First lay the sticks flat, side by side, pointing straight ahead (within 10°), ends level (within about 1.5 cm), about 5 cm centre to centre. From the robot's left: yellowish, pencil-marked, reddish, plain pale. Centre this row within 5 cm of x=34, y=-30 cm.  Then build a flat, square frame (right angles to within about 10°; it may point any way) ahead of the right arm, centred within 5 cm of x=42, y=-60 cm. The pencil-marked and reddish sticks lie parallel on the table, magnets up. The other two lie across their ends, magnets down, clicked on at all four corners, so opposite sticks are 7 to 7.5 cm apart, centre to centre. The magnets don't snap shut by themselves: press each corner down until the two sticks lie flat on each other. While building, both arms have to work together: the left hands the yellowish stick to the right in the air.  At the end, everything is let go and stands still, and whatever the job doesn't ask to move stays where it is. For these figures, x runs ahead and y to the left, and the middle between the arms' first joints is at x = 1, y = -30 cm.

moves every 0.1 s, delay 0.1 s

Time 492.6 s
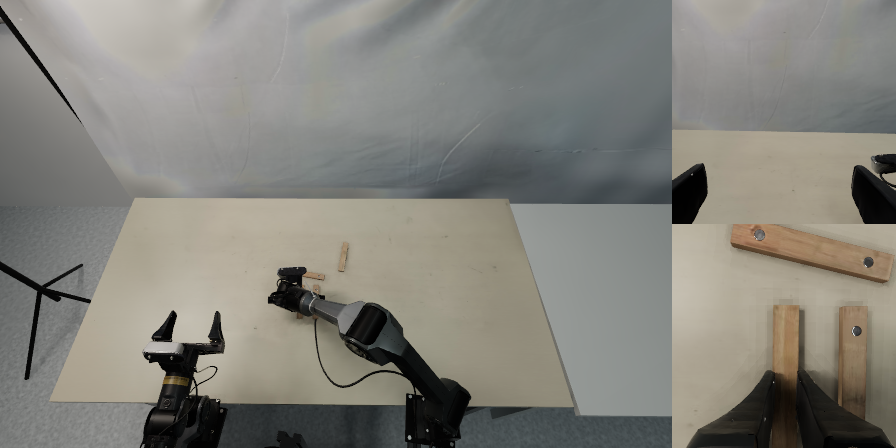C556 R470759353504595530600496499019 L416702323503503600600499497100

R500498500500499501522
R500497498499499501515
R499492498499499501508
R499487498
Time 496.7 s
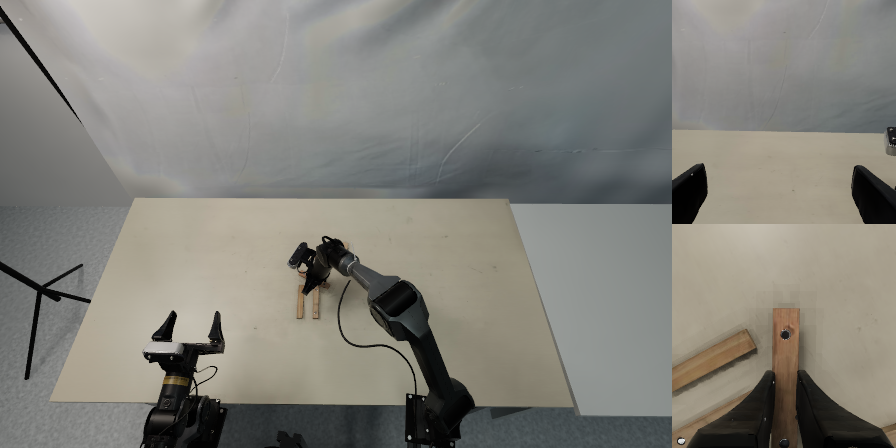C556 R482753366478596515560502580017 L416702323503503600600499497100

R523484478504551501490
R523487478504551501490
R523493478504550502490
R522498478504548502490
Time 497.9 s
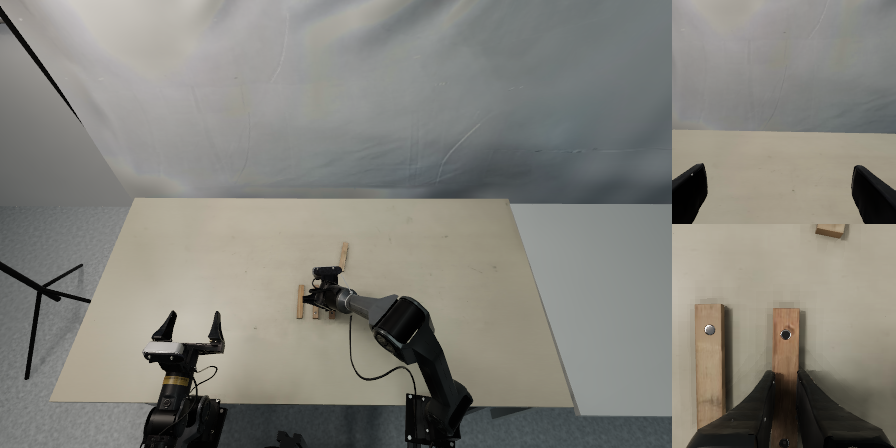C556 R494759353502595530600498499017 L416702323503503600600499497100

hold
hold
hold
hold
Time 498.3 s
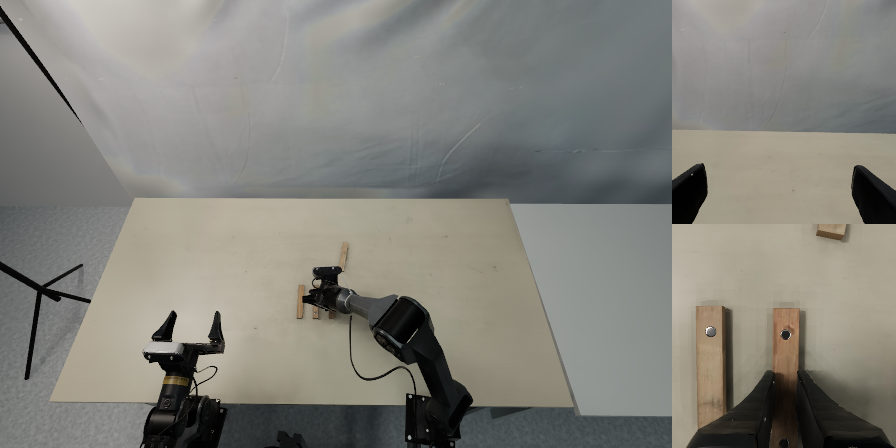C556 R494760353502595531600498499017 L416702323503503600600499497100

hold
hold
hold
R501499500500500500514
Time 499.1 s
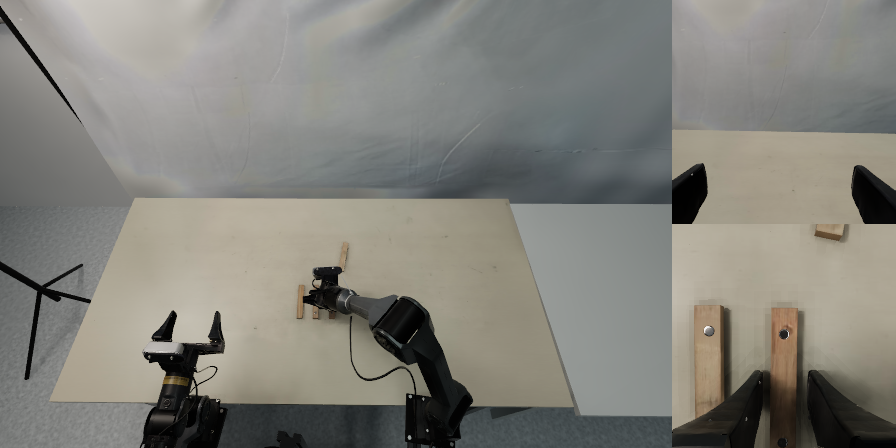C556 R495759353503595531600497500041 L416702323503503600600499497100

R499486500
R500473509500501501500
R502461518499502501500
R505460540499504502500
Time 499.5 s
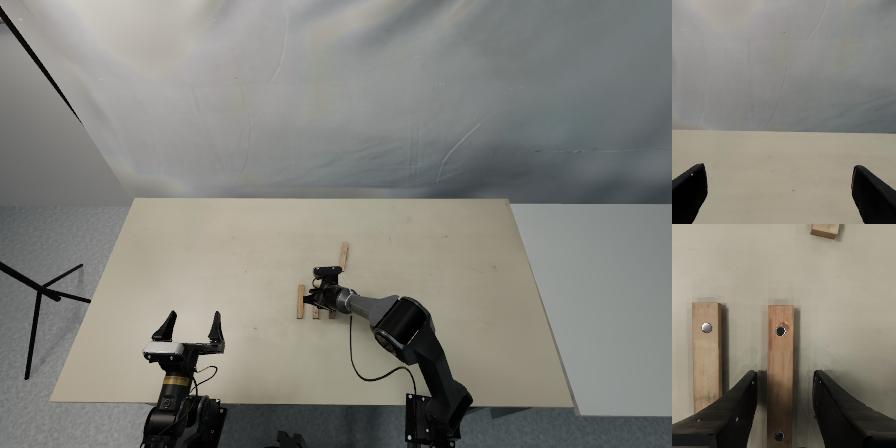C556 R495756354504596529600496499041 L416702323503503600600499497100

R512466558498507502500
R517479568496508502500
R520492569495508501500
R519503565494508501500
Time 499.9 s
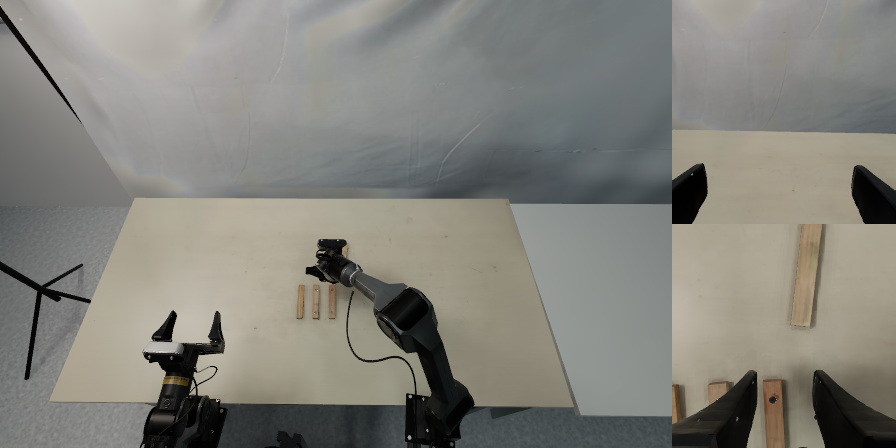C556 R499749375505596526599498490041 L416702323503503600600499497100

R517509562495507501500
R512515544496505501500
R507519527497503501500
R502516512
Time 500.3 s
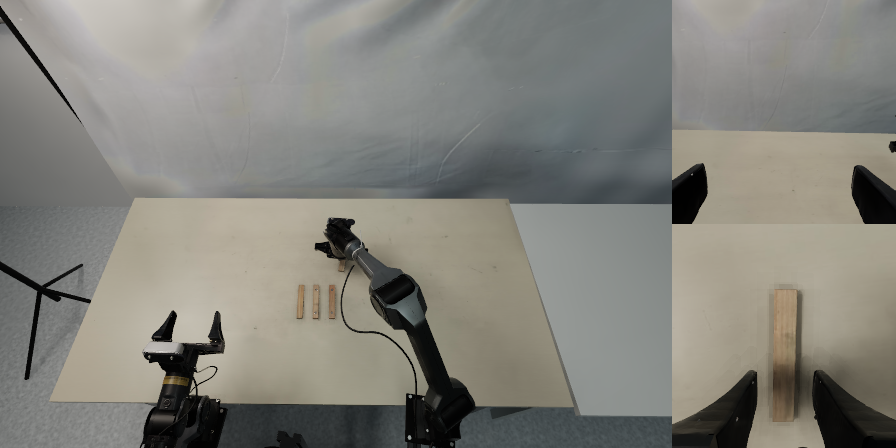C556 R504756391507598520598496483041 L416702323503503600600499497100

R499512506
R498505505
R498502506502499502500
R498501505
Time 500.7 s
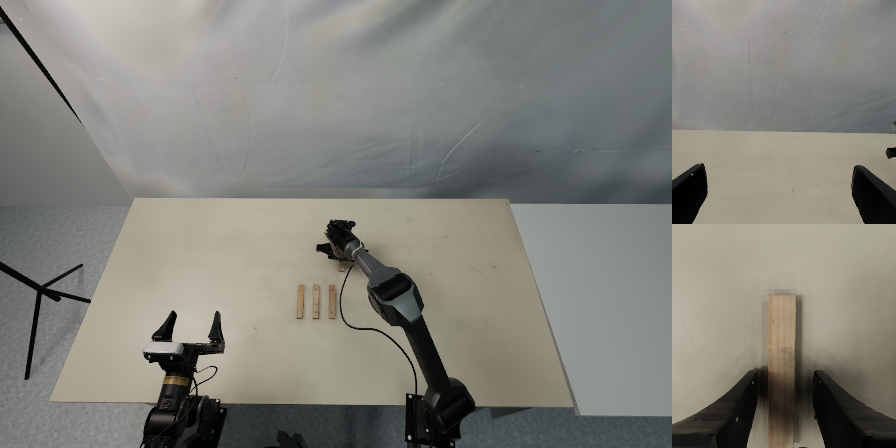C556 R504759391507598519598496483041 L416702323503503600600499497100

R498501504
R499501503
R500501502
R500501503
R500501503
R500501502
R500501502
R500501502
R500501502500500501467
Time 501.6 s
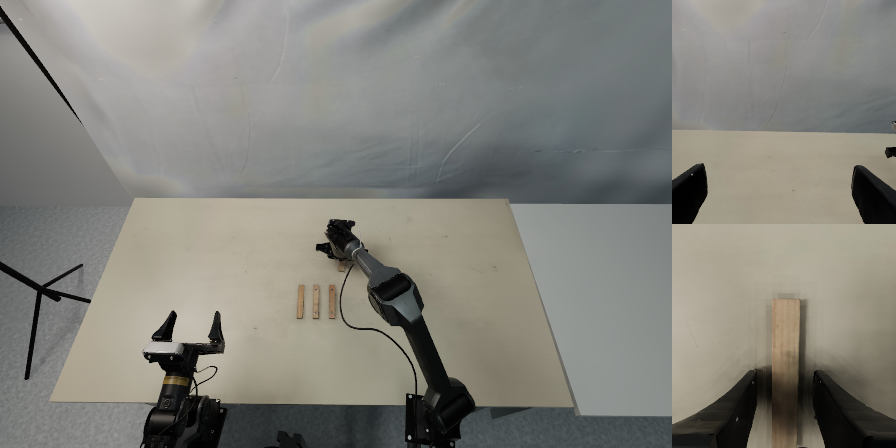C556 R503759392507598520598497483034 L416702323503503600600499497100

R500500502500500501467
R500500502500500501480
R501500501500500501491
R501494501500500501491
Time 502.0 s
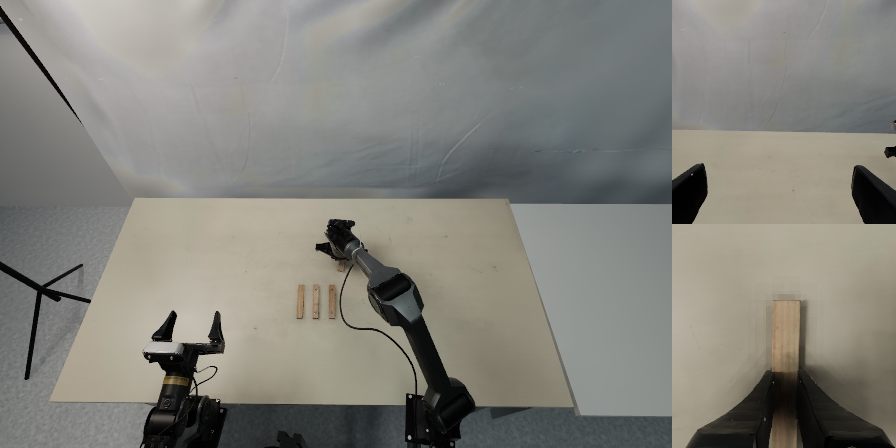C556 R503759392506598520598497483017 L416702323503503600600499497100

R501489501500500501491
R502477492500499501490
R502465482500497501490
R502462462500495501490
R500463447501493501490
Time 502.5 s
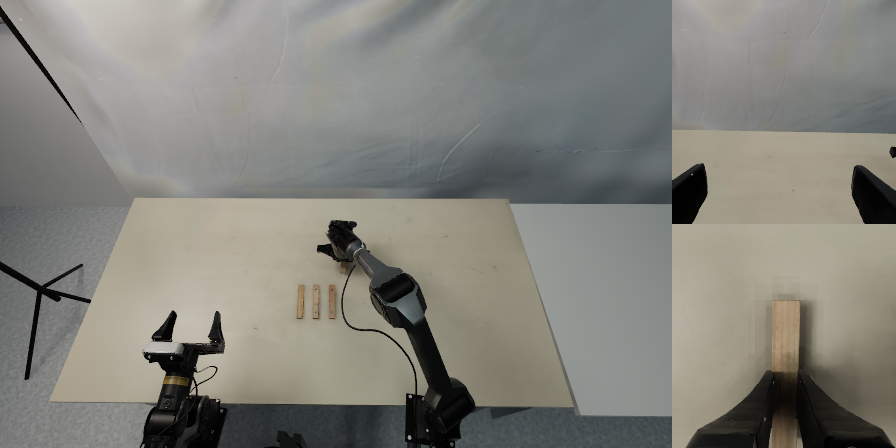C556 R506754386508598518599495484017 L416702323503503600600499497100

R498475437502491501490
R496485435503490502490
R498497441504491502490
R498505445504492503490
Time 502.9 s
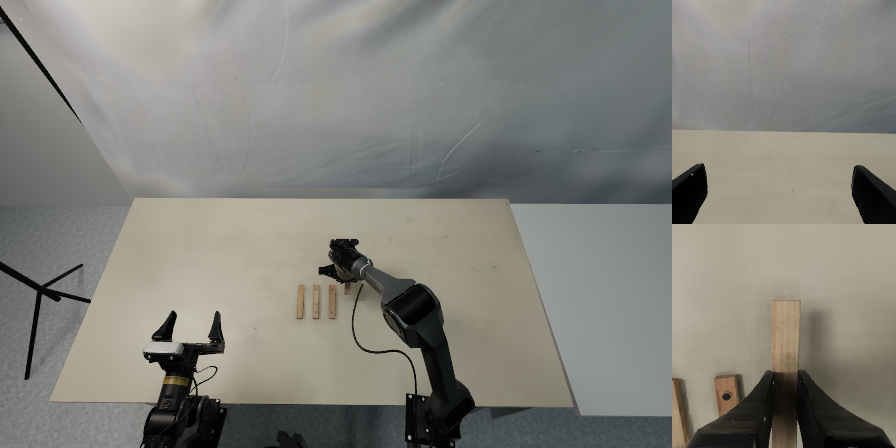C556 R507751362507598517600494495017 L416702323503503600600499497100

R497511465504495503490
R496515481504497503490
R495512497504499503490
R495509503504500503490
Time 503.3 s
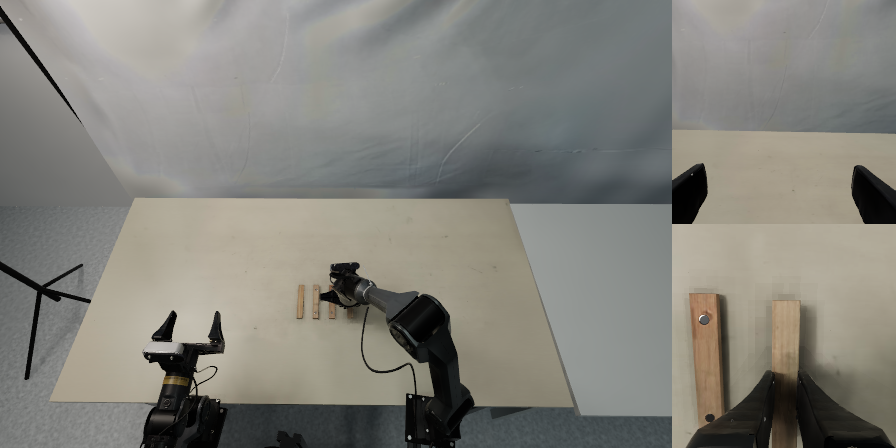C556 R508757351505598519600495500017 L416702323503503600600499497100

R495506505503500502490
R496505505
R496501504
R497499503
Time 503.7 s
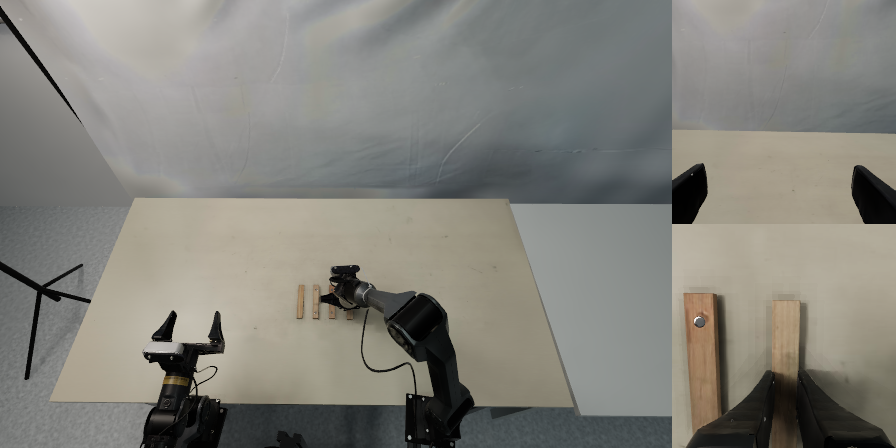C556 R508759351504598521600496500017 L416702323503503600600499497100

R497499503
R498499503
R498499503
R497499503
R497499502
R497499502
R498499503
R498499503
R498499503
R497499502
R497499502
R497499502
R498499502
R498499502
R498499502
R498499502
R498499502
R498499502
R498499502
R498499502
R498499502
R499499502
hold
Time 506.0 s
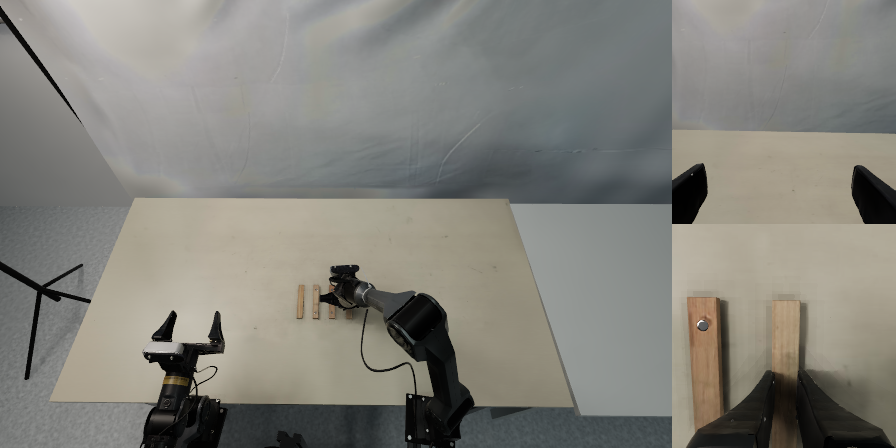C556 R507760352504598521600496500017 L416702323503503600600499497100

hold
hold
R500499500500500501514
R500499500500500500510
R500498500500500500522
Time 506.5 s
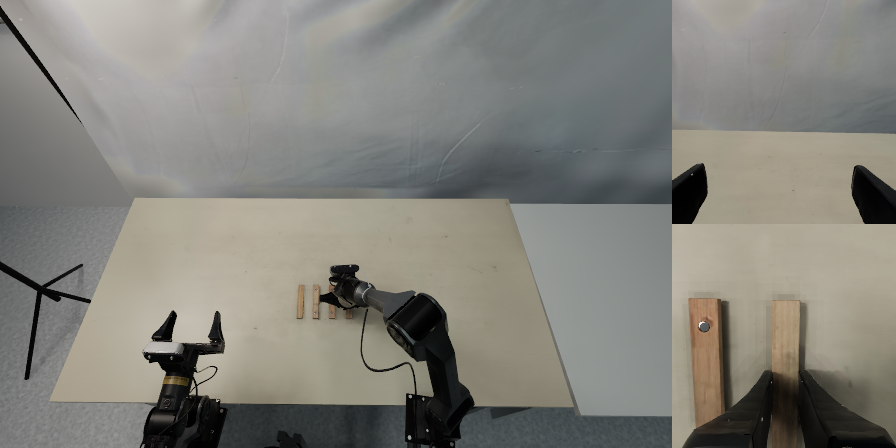C556 R507760352504598521600496500027 L416702323503503600600499497100

R500496499500500500515
R500490499500500500508
R501484499
R486475500496500501500
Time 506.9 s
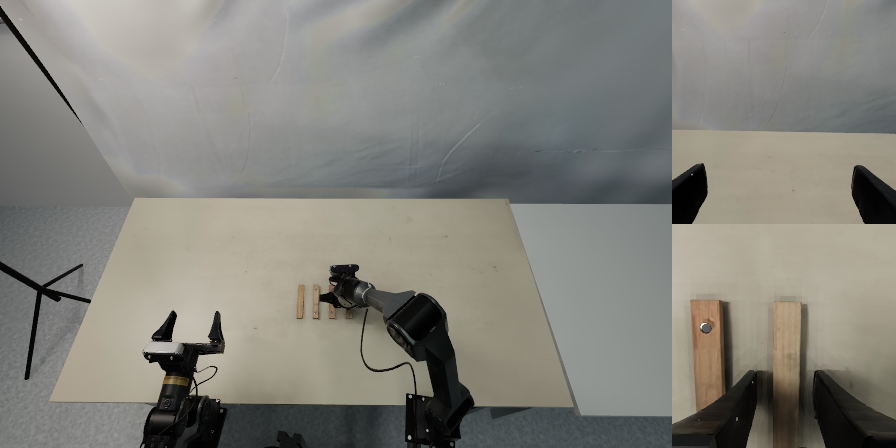C556 R507759352504598521600496500041 L416702323503503600600499497100

R470467500493500501500
R462482499491500502500
R465505496490499501500
R481520494492499500500
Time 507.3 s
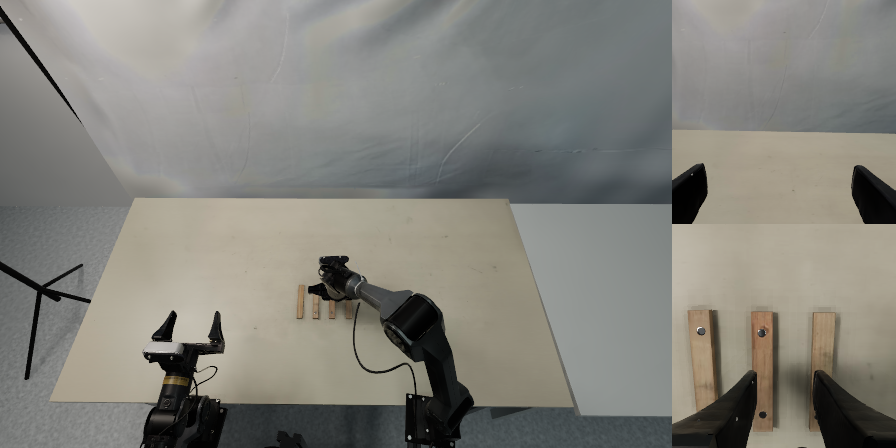C556 R496753354502599515600499500041 L416702323503503600600499497100

R493522494495499499500
R499515496
R499509499
R500504499
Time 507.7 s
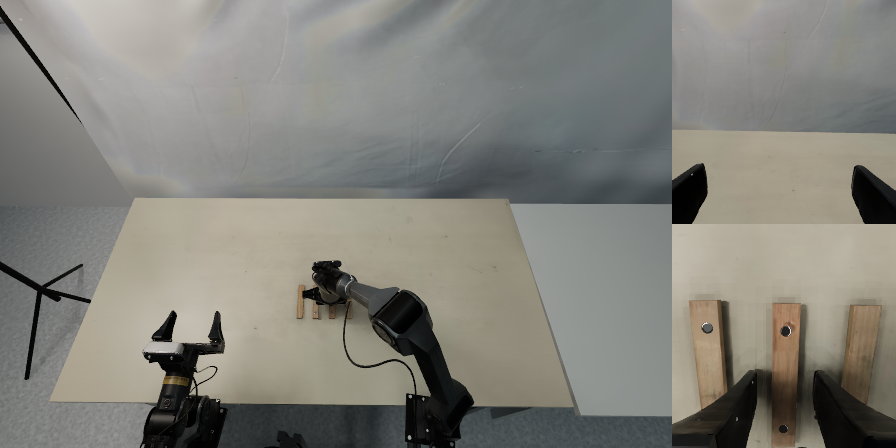C556 R494759353503599511600497500041 L416702323503503600600499497100

hold
hold
hold
hold
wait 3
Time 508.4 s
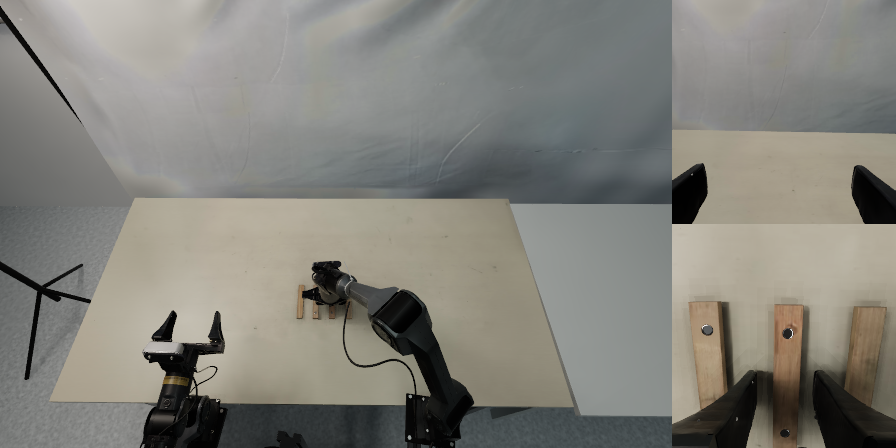C556 R494760353502599511600498500041 L416702323503503600600499497100

R500500499500500500466
R500500499500500500466
R501500498499500499480
R502500499499501499491
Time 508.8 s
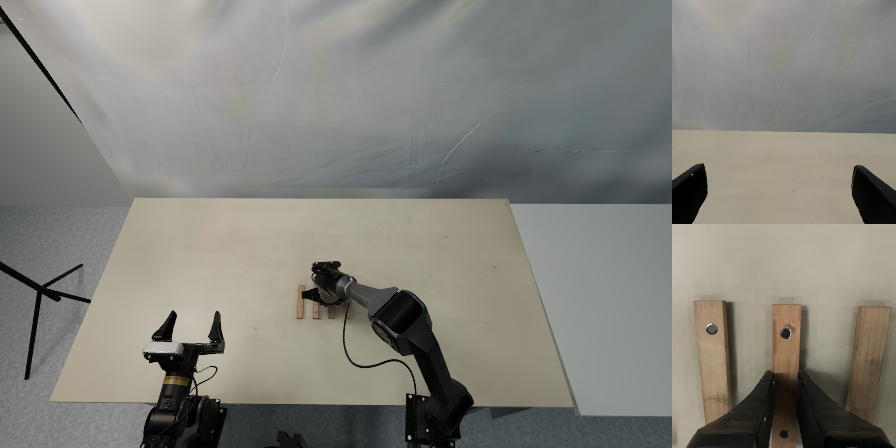C556 R493760353501599511600498501017 L416702323503503600600499497100

R502494499499501499491
R502487499499501499491
R517477502
R532466507
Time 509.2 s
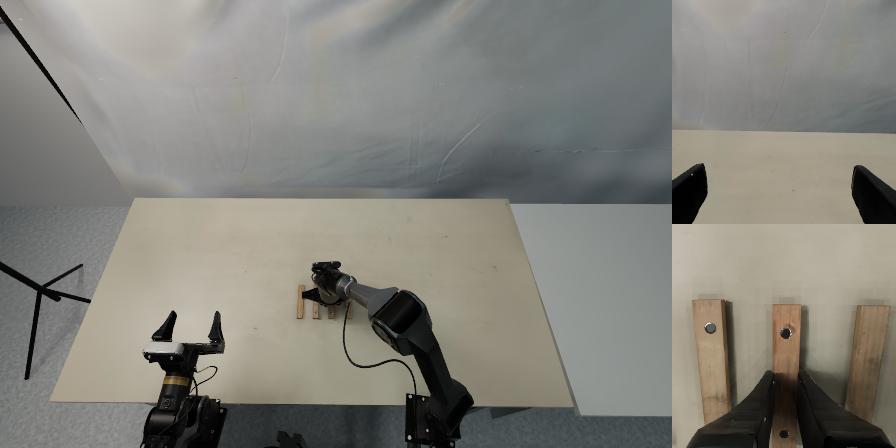C556 R496757353502599511600498501017 L416702323503503600600499497100

R552466514
R567472518
R576481519
R577486519
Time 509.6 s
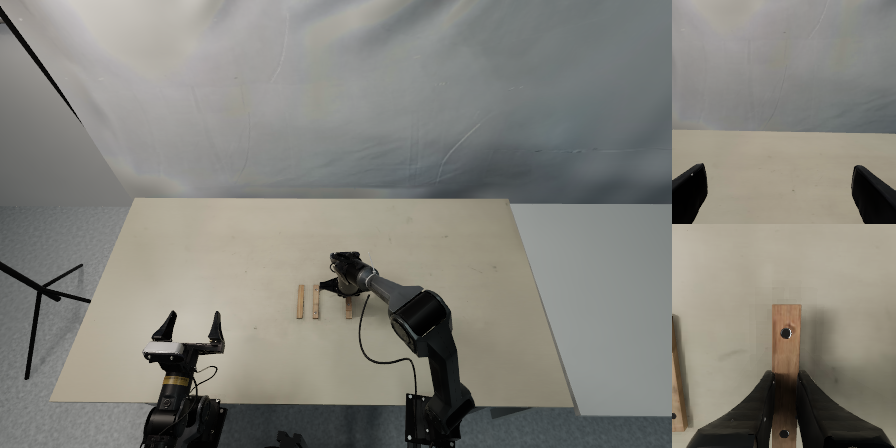C556 R514750357503599510600497500017 L416702323503503600600499497100

R576490519
R575492520502499501490
R575494521503499501490
R575496521503499501490
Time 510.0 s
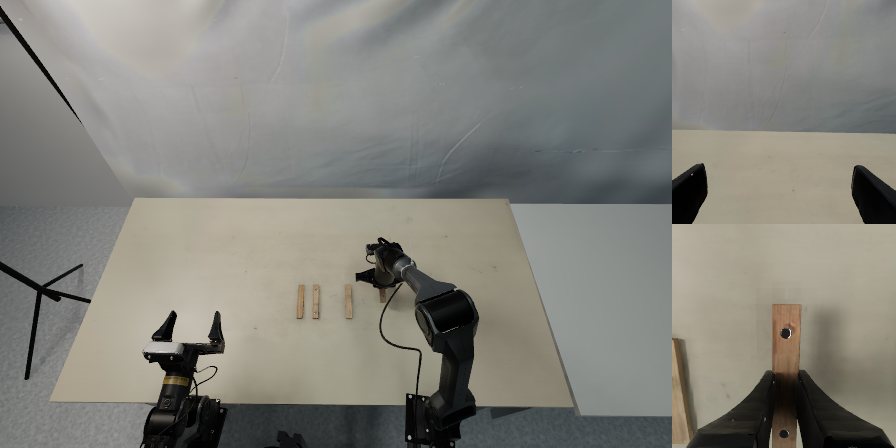C556 R539750363502600509600498499017 L416702323503503600600499497100

R573501521
R572505521
R557514517
R542519515
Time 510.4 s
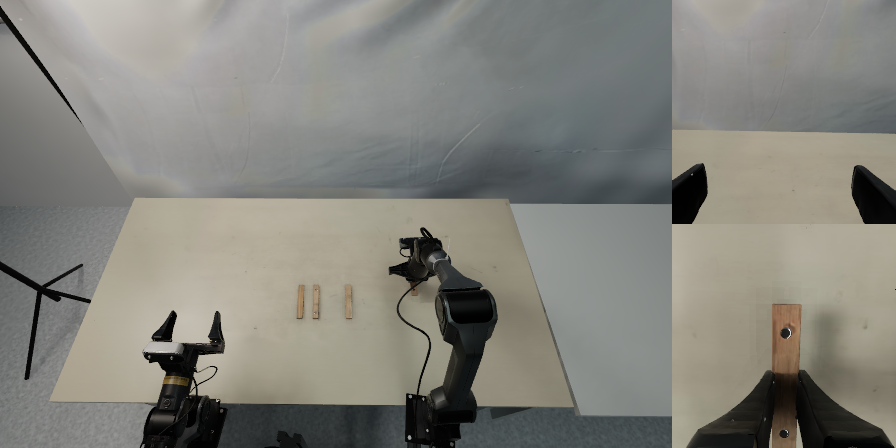C556 R562752368501600510600499500017 L416702323503503600600499497100

R522519510
R510516508
R504510506
R502508504
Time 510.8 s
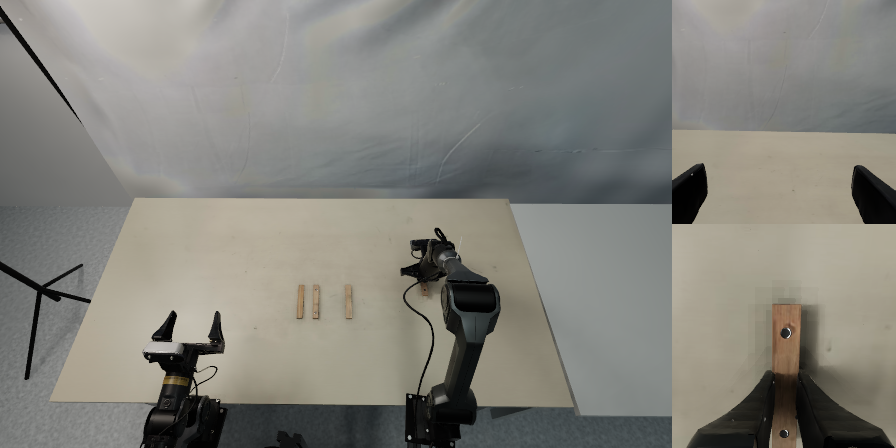C556 R567759370501599511600499501017 L416702323503503600600499497100

R502504502
R502501502
R502499502
R502499502
